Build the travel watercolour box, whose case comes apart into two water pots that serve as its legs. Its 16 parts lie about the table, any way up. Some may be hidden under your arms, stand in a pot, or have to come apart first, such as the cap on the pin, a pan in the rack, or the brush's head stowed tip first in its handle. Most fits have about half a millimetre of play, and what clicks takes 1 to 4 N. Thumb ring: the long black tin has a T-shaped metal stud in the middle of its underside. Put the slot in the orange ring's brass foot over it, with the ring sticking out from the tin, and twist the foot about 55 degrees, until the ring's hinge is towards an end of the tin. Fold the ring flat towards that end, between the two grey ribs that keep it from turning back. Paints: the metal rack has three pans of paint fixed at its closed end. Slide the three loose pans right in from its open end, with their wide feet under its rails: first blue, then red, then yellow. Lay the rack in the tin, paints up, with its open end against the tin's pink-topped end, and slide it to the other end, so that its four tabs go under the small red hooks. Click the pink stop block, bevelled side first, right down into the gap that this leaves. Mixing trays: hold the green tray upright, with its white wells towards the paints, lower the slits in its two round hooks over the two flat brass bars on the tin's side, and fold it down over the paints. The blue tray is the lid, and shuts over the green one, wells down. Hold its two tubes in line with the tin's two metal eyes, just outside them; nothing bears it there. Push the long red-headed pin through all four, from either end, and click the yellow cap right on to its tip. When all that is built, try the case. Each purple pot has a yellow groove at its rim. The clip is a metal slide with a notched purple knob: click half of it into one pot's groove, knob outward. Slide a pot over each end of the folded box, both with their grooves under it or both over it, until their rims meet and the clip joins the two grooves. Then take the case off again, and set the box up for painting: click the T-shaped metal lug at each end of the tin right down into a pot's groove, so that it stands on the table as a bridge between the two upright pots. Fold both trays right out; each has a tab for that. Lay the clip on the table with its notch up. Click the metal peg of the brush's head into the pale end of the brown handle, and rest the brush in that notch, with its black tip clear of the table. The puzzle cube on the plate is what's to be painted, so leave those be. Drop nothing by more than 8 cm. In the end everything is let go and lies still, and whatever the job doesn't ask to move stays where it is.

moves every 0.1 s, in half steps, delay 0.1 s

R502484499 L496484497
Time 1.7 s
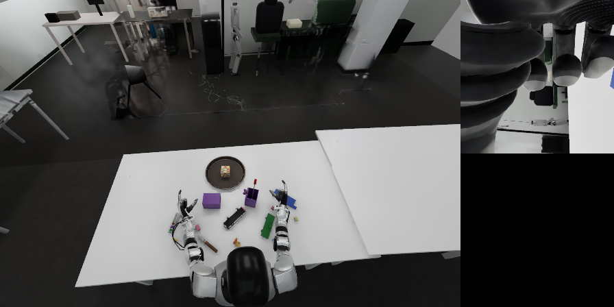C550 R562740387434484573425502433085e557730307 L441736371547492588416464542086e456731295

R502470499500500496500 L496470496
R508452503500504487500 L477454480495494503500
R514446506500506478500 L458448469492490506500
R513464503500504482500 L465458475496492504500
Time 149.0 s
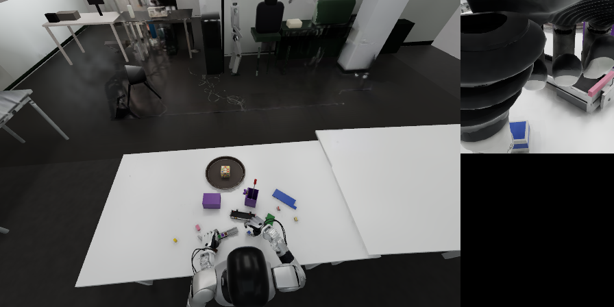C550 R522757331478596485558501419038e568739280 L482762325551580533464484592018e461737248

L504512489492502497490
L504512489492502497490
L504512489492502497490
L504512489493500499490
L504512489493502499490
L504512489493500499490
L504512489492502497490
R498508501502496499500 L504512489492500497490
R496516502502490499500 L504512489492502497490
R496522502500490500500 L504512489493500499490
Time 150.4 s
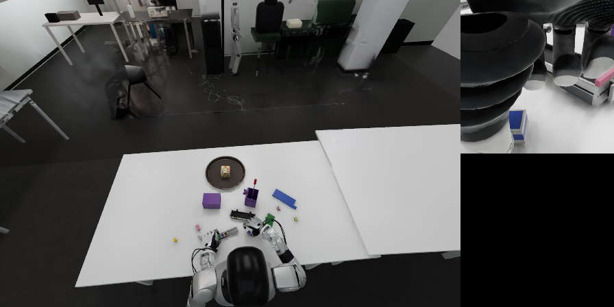C550 R521761331479597486562502422038e568739281 L482762325551580533464485592018e461737248

R501510497 L504512489493500499490
R501504497497500499460 L504512489493502499490
R501504497497500499460 L504514489492502497490
R501502497497502499485 L504512489492502497490
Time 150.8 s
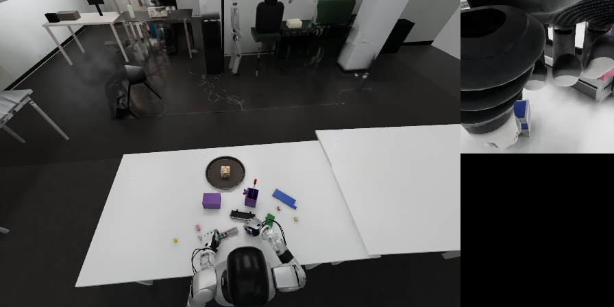C550 R521763331479597486563502422018e568739280 L482762325551580533464485592018e461737248

R501502497498502501485 L504512489493500499490
R501502497498500501485 L505512491493502499490
R503494496 L504512489493502499490
R503486496 L505512491492502497490
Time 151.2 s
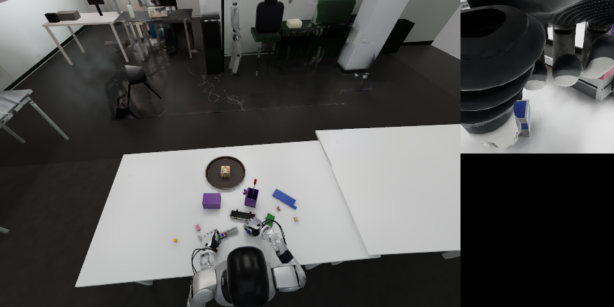C550 R521763331479597485562502422018e568739280 L482762325551580533464485592018e461737248

R502480499 L505512491495500498490
R499474503 L504512489495500498490
R499480503 L504512489493502499490
R499486503 L505512491493502499490
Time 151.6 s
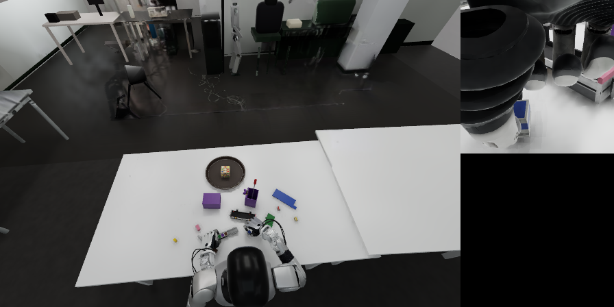C550 R521761330480597484563500422018e568739281 L482762325551579533464484592018e461737248

R500492504 L505512491493502499490
R499492503 L504512489493500499490
R499494503 L504512489492500497490
R499494503 L505512491492500497490
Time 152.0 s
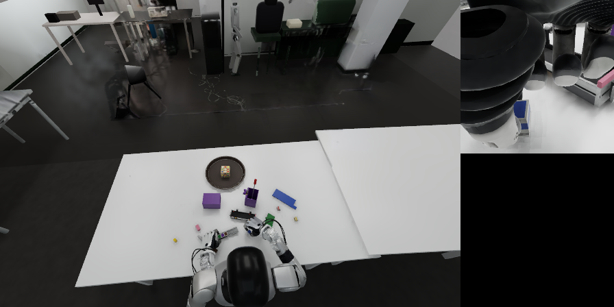C550 R521760330480597484562500422018e568739281 L482762325551579533464484592018e461737248

R499496503 L505512491492502497490
L504512489492502497490
L504512489493502499490
L504512489493500499490
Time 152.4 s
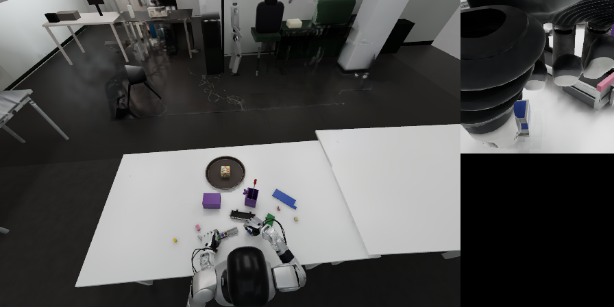C550 R521759331479597485562501422018e568739281 L482762325551580533464485592018e461737248

L505512491493500499490
L504512489493502499490
L504512489492502497490
R499496498503504496490 L505512491494502496490
R498490496506508495490 L505512491495500498490
R500490496510514488490 L505512491493502499490
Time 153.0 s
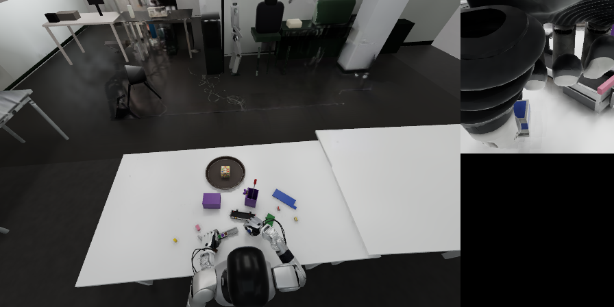C550 R521758331479597486561502421018e568739281 L482762325551580533464485592018e461737248

R501492493510516484490 L502512490493500499490
R502506495509514487490 L504512489493502499490
R502518495506508490490 L505512491493500499490
R502520495502504495490 L505512491492500497490
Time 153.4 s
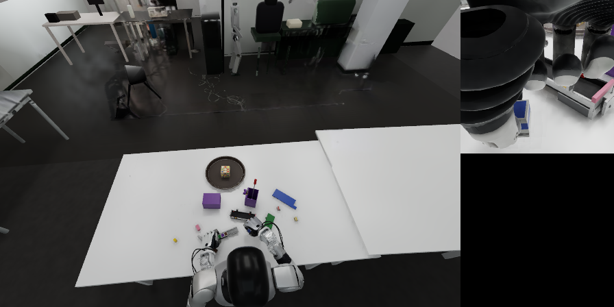C550 R521757330484598493555503417018e566741279 L482762325551579533464485592018e461737248

R501520497 L504512489492500497490
R501522497 L504512489492502497490
R500524496 L504512489493502499490
R500524496 L504512489493502499490
